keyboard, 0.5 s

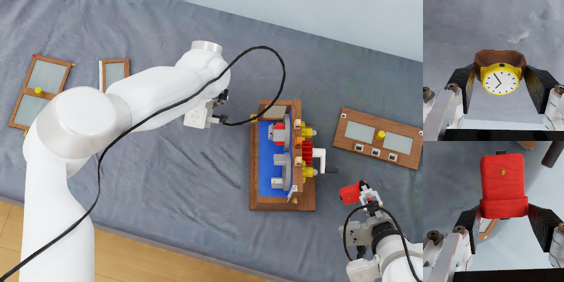R 325 1294 322, -4 68 73, -39 -68 62, 46. L -6 1349 559, 5 97 24, -98 0 18, 47. Camera 1417, 0 95 32, 100 0 0

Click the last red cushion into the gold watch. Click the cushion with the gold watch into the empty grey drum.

R> a19 r31 s1 i16 q11 l5 x46 L> d14 r26 s48 k13 q11 l4 x46
